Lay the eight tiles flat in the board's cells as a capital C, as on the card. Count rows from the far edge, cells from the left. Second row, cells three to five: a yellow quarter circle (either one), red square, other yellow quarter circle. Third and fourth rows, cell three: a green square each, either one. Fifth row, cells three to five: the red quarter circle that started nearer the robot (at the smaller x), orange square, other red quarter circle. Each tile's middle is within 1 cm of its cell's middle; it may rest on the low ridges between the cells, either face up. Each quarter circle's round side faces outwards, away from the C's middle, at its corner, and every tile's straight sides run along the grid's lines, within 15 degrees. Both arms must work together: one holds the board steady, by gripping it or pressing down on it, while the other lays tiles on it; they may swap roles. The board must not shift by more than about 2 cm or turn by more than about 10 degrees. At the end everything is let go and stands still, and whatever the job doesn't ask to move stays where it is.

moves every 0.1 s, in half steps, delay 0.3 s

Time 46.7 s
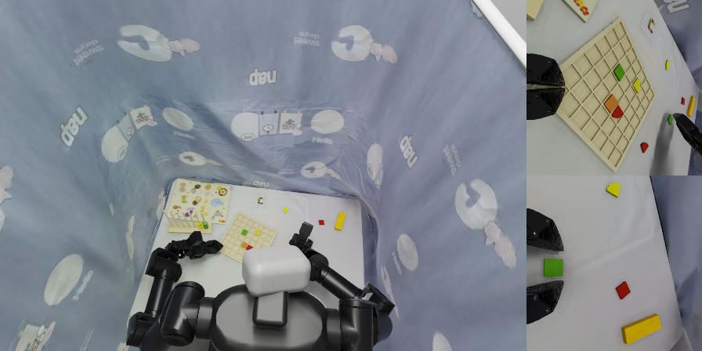C559 R553856379528577558590500456038e599790285 L456859368574561528535501406000e411791268

R500514498 L496510496
R500512498 L496510496
R500512498 L496510496
R498510498e487508491 L496510496
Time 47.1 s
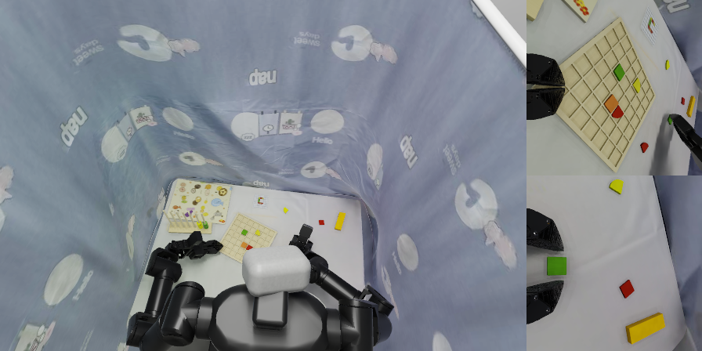C559 R554859378529576558589500455038e598790284 L456859368574561528535501406000e411791268

R500506498500500500461e489508491 L496510496
R500506496498502500461 L496510496
R497506494498500500470 L496510496
R497506494498500500477 L496510496
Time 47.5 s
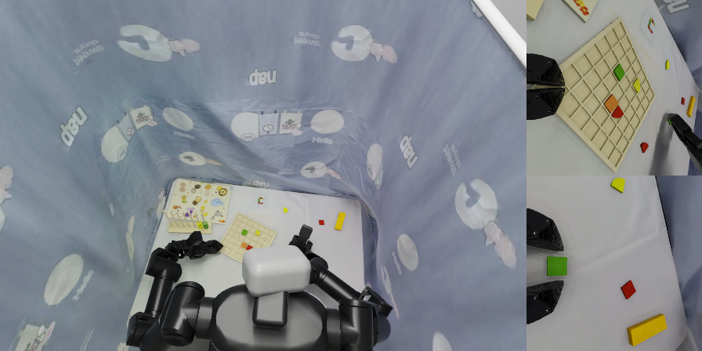C559 R554860378529576558589500455030e597791283 L456859368574561528535501406000e411791268

R497506494498498500477 L496510496
R497506494498498500477 L496510496
R488484495498494500490 L496510496
R479460494498488500490 L496510496
R458454502500476500490 L496510496
R442464507502466500490 L496510496
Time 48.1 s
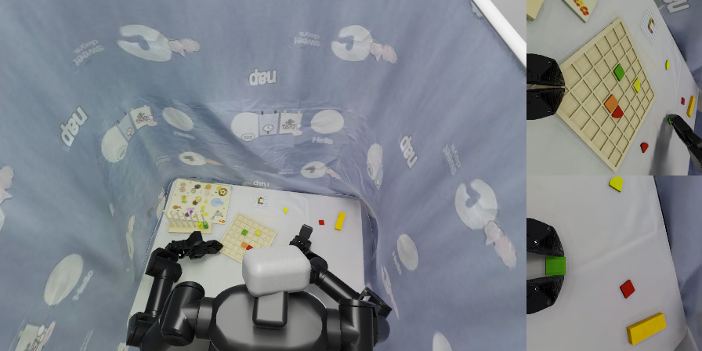C559 R553860378529577558590500456023e597791283 L456859368574561528535501406000e411791268

R434478504500462500490 L496510496
R436484504500462500490e503494512 L496510496
R436486506502462500490e501496512 L496510496
R436486506502464502490 L496510496
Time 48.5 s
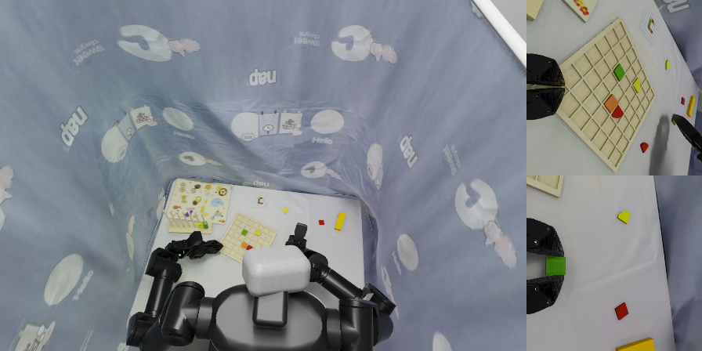C559 R543853378516577562597499476023e600789286 L456859368574561528535501406000e411791268

R434488506500464502490 L496510496
R436490506500464500490 L496510496
R436492506502462500490 L496510496
R436494504502462500490 L496510496
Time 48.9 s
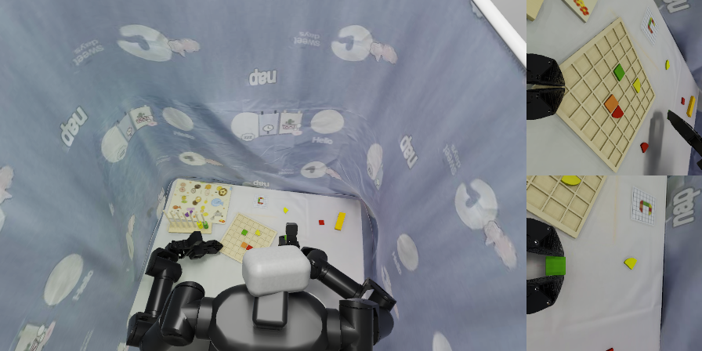C559 R529851378498577564600500503023e600787290 L456859368574561528535501406000e411791268

R438494503500464498490 L496510496
R436494506500464498490 L496510496
R434494508502462500490 L496510496
R438498505502462500490e483490536 L496510496
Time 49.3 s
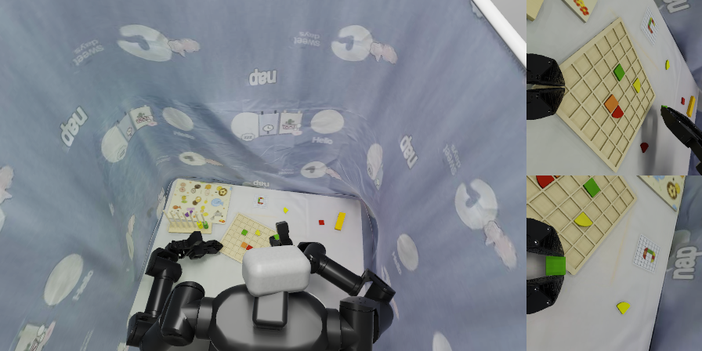C559 R516851378481577561596500530023e599784296 L456859368574561528535501406000e411791268

R438498505502462500490e479490536 L496510496
R436498506500464500490 L496510496
R438498505500464498490 L496510496
R438500505502464498490 L496510496
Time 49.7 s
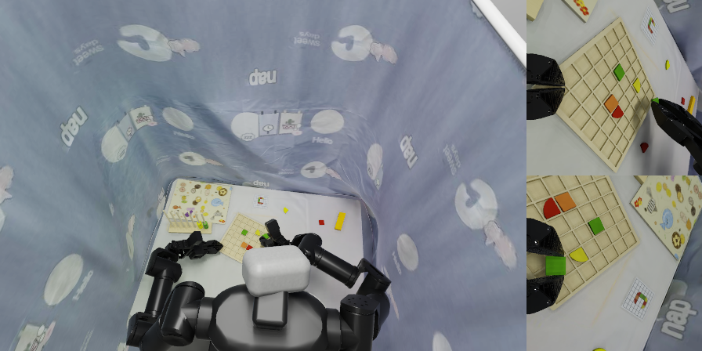C559 R503850379464577553584501555023e596782305 L456859368574561528535501406000e411791268

R438500505502462500490 L496510496
R444504505502466500490 L496510496
R466502507502478498490 L496510496
R472504502500482498490 L496510496
